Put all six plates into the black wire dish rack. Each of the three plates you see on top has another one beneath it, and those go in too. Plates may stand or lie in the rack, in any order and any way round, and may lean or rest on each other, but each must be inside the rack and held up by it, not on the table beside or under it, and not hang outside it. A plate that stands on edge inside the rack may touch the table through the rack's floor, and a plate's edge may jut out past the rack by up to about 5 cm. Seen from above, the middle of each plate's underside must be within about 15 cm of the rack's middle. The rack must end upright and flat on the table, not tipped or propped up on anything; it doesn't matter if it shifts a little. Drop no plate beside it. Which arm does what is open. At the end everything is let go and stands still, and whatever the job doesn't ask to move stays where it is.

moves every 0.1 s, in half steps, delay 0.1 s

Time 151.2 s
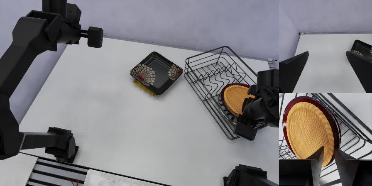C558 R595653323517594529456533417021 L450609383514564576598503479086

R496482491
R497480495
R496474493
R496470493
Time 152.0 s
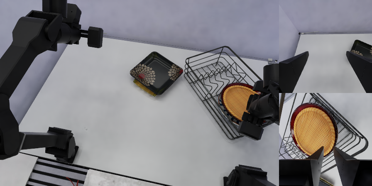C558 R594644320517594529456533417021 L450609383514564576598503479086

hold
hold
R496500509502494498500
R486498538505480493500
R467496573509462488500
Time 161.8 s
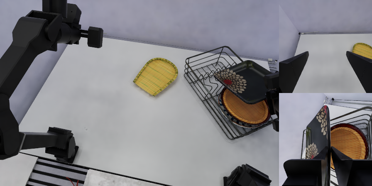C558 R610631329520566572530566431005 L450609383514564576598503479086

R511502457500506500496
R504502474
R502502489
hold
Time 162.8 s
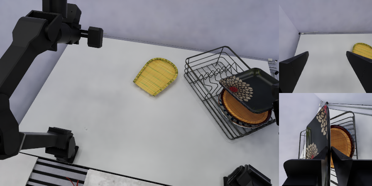C558 R611633321525569568528562427005 L450609383514564576598503479086

R493528504485506495496
R496530499482502494496
R503530493480502492496
R505530493479500490496
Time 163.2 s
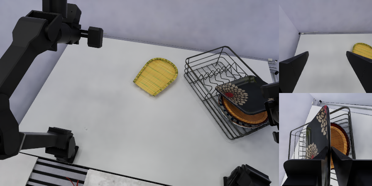C558 R610638321529575560528553420005 L450609383514564576598503479086

R503522493484500493496
R503524493482500494496
R504532491476502493496
R504536489473500490496
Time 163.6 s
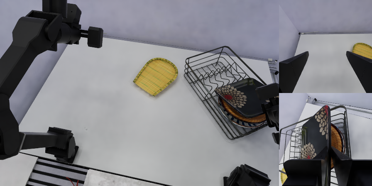C558 R610642320532579552530543415006 L450609383514564576598503479086

R503524493484500493495
R500526492482500494494
R502532491476500493494
R502534489474500492493
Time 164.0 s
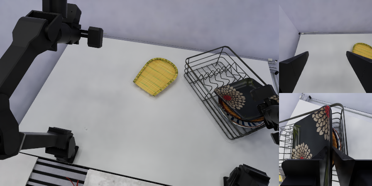C558 R611647320537583540532529410009 L450609383514564576598503479086

R500526492481500496492
R501518494487500497491
R499518494489500498490
R499514494491500498490
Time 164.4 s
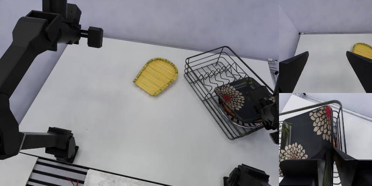C558 R611649319540585534532522408011 L450609383514564576598503479086

R499512494492500500490
R499512494494498499514
R499510496494498501512
R498500492494500499510
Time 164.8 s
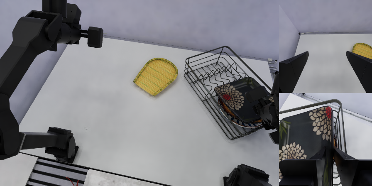C558 R611650319540586532533519407020 L450609383514564576598503479086

R501480494
R501474494
R501480494
R501480496498500500509
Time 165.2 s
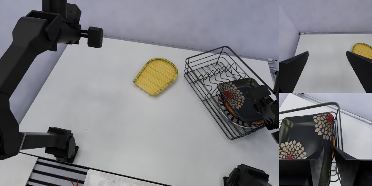C558 R611647318541586530533517407022 L450609383514564576598503479086

R501476496498498500509
R501472496
R501482496
R502494498
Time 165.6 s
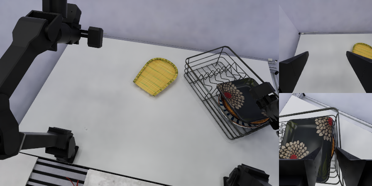C558 R611641317540586531534517407030 L450609383514564576598503479086

hold
hold
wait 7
R496498509502500502500
R482494539507496503500
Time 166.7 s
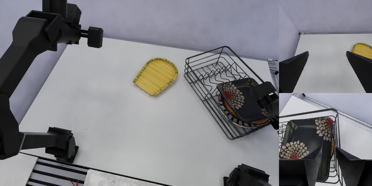C558 R611642317540587530534517407030 L450609383514564576598503479086

R462490578512488506500
R435492611514482509500
R405494632517478513500
R373498644520476516500
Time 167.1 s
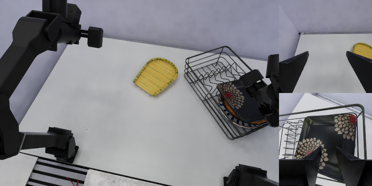C558 R602641334533586540541525412030 L450609383514564576598503479086

R341504641519472518500
R315512626517472521500
R304520604515474523500
R306524577511476522500
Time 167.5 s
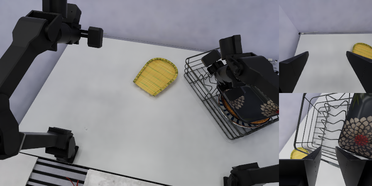C558 R570643360514583554552541425030 L450609383514564576598503479086

R324526548506480519500
R360522526505484515500
R414514511504490509500
R466506504501496504500
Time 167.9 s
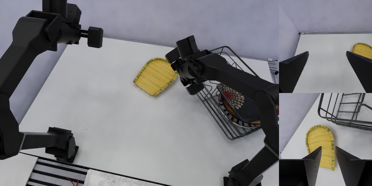C558 R536648369496581559556551435030 L450609383514564576598503479086

R493498504
hold
hold
hold
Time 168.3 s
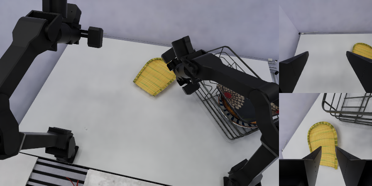C558 R536648370495581559556551435030 L450609383514564576598503479086

hold
R500512500
R498524502
R499530504
R495524505
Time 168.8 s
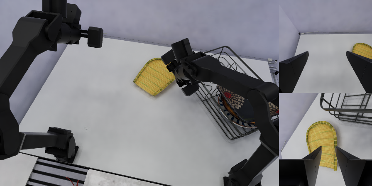C558 R536651370495581559556551435030 L450609383514564576598503479086

R497524505
R497526505
R497530505
R497526503
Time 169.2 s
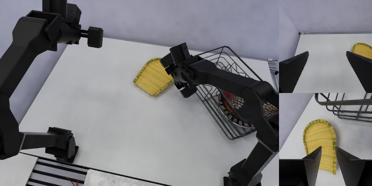C558 R535657371495581559556551435030 L450609383514564576598503479086

R497526503
R497528505
R497530505
R499526504
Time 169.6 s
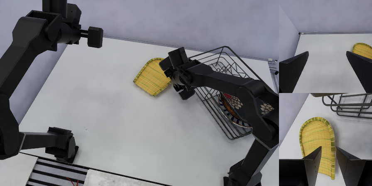C558 R535663372495581559556551435030 L450609383514564576598503479086

R495524505
R495526507
R494530508
R495522507
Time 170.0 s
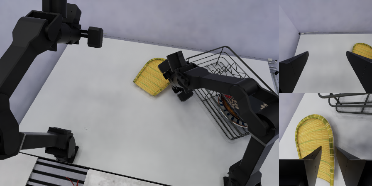C558 R534668373495581559556551435030 L450609383514564576598503479086

R492520508
R490522510
R489524513
R491518512
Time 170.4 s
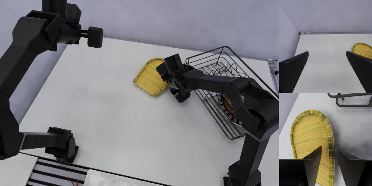C558 R533672374495581559556551435030 L450609383514564576598503479086

R494514508500498502491
R493508506500498502491
R497508503
R497506503
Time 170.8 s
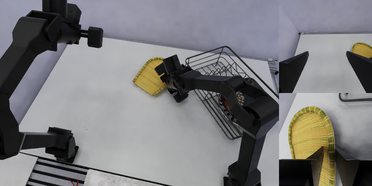C558 R531674376494580559556552435020 L450609383514564576598503479086

R498506500
R500506500
R500506498500500498480
R500506498500500498480
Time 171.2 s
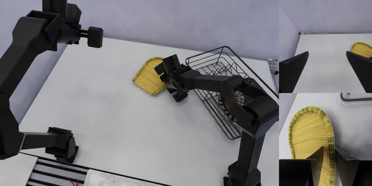C558 R531674377494580560556553436017 L450609383514564576598503479086

R502504500500500500484
R502506498498500500485
R502504498498500498485
R502504498
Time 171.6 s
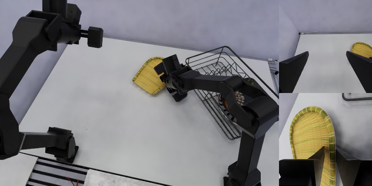C558 R530674377494579560555553436016 L450609383514564576598503479086

R502490498505500505490
R502480498512500509490
R500472500515500513490
R498474500513500511487
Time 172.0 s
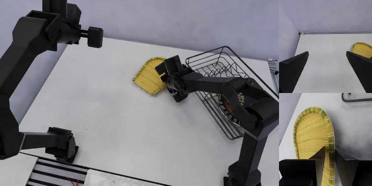C558 R531672376491576564554558439013 L450609383514564576598503479087

R498472502515500513490
R499470504518500516491
R497470505518500516492
R497466505516500517493
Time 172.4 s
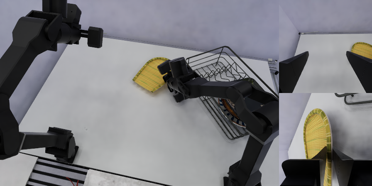C558 R531668376484569570548568444008 L450609383514564576598503479087

R495458505518500516493
R495456505518500516494
R497466505515500511494
R497464505510500506494
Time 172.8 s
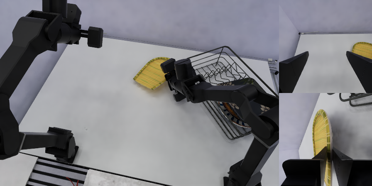C558 R530663377478560577541577451007 L450609383514564576598503479087

R497460503
R497456503
R498458502
R497462505
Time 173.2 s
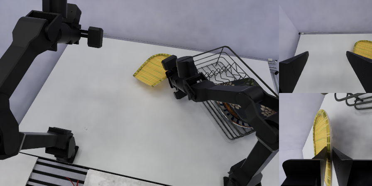C558 R530658377478558578540579453007 L450609383514564576598503479087

R499460504
R498458502
R500456500
R500456502
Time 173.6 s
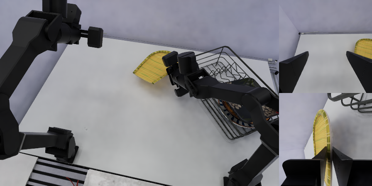C558 R530652377478558578540579453007 L450609383514564576598503479087

R500462502
R504464501
R507462496
R509458496
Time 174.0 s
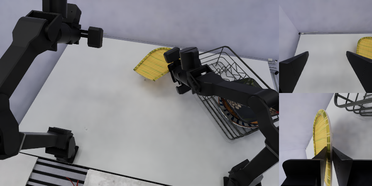C558 R531647376478558578540579453007 L450609383514564576598503479087

R510460498
R510464498
R506478499
R498484502
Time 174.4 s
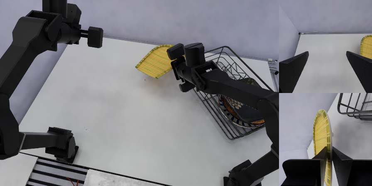C558 R534642375478558578539579453007 L450609383514564576598503479087

R498488502
R498486502
R498490500
R498490502
R498490502
R498496500
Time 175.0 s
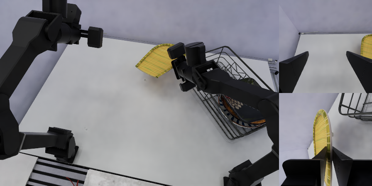C558 R533641376477557579539579453007 L450609383514564576598503479087

hold
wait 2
R514494499500502500494
R554482496500510500494
R611470485498520498494
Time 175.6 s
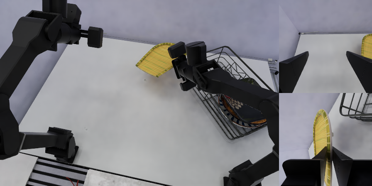C558 R535640376478557579538580453007 L450609383514564576598503479087

R656464467495530497494
R682460442495536497494
R692464416495540497494
R687472392497544497494
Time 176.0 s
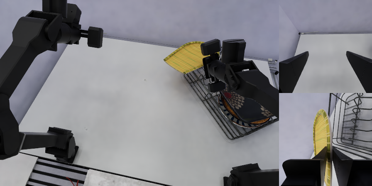C558 R567631368496559581528578445007 L450609383514564576598503479087

R666482374496544499494
R638492368496542499494
R606500371496538499494
R575508389496532499494
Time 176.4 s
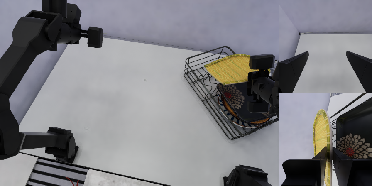C558 R598627343521560577511577437007 L450609383514564576598503479087

R548510415498526500494
R527508449498516500494
R510504479
R503502495
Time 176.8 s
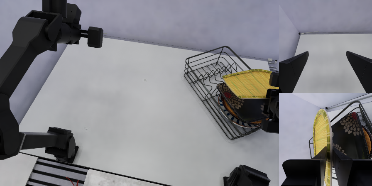C558 R607628329533561572501576435007 L450609383514564576598503479087

hold
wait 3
R497512497
R494526493
R496530491
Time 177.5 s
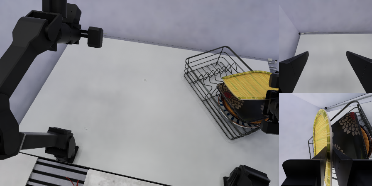C558 R606631328532562572501576434007 L450609383514564576598503479087

R496528493498500500494
R497518497
R499520494496500499494
R501522494
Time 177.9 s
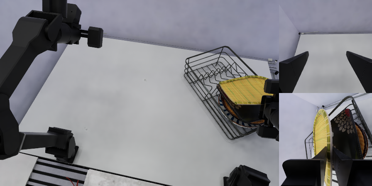C558 R606635327532563571501575433007 L450609383514564576598503479087

R501528494
R503530493498500500494
R501520496
R501520496498500500494
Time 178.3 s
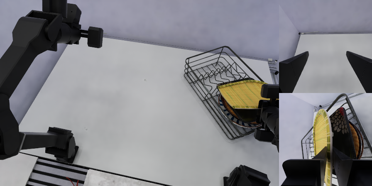C558 R606640325533564570501574432007 L450609383514564576598503479087

R500524498496500499494
R501530496
R502528498
R502524498496500501494
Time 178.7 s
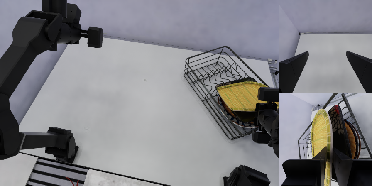C558 R606645325533564569502573431006 L450609383514564576598503479087

R500516498
R500514498
R498512498
R500510498
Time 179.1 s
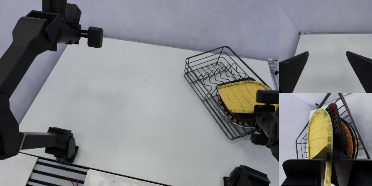C558 R606647325533565569502572431006 L450609383514564576598503479087

R500506500498500500516
R500504502498500500517
R500496492498500500515
R501488479
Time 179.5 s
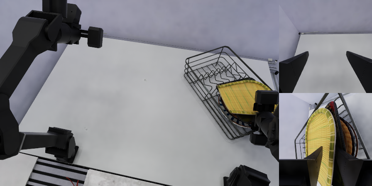C558 R606648324533566568501572430022 L450609383514564576598503479087

R503486475
R500488482
R500486484
R499486480
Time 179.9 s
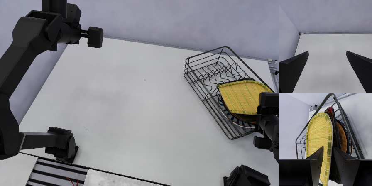C558 R606645320533566568501571430022 L450609383514564576598503479087

R501480477
R500486482
R501482487500500498519
R500476492498500498519
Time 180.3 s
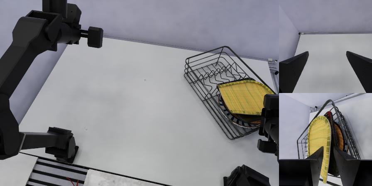C558 R607641317533566568501571430033 L450609383514564576598503479087

R500472492498500500507
R499482494
R500494498
hold
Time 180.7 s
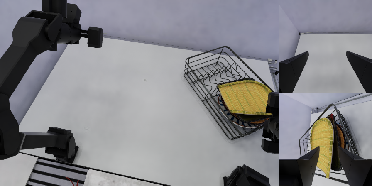C558 R607637316533566568502571430040 L450609383514564576598503479087

hold
hold
R514490497502506498500
R551466489503522495500
R593436475504542491500
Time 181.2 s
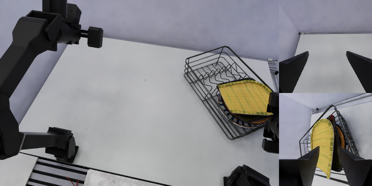C558 R610635315537565567498572431040 L450609383514564576598503479087

R619416457504554489500
R623412444504556489500
R604424442502550489500
R566452458501532494500
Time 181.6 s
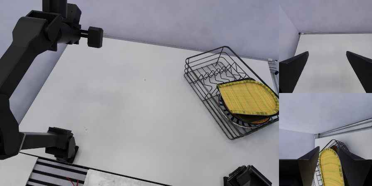C558 R634618306564560549480574436040 L450609383514564576598503479087

R528480479500514498500
R505496495
hold
hold
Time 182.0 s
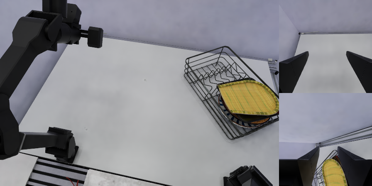C558 R637616303567559544476574438040 L450609383514564576598503479087

hold
hold
hold
hold
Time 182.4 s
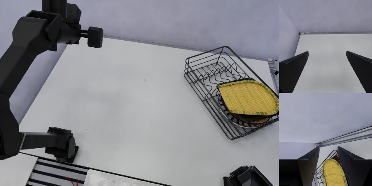C558 R637616303567559544476574437040 L450609383514564576598503479087

hold
hold
hold
hold
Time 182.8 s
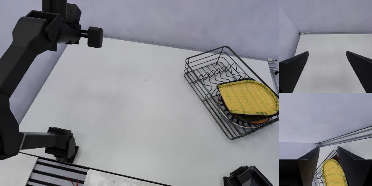C558 R637616303567559544476574437040 L450609383514564576598503479087

hold
hold
hold
hold
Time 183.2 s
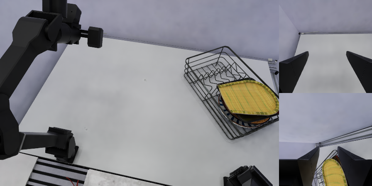C558 R637616303567559544476574437040 L450609383514564576598503479087

done
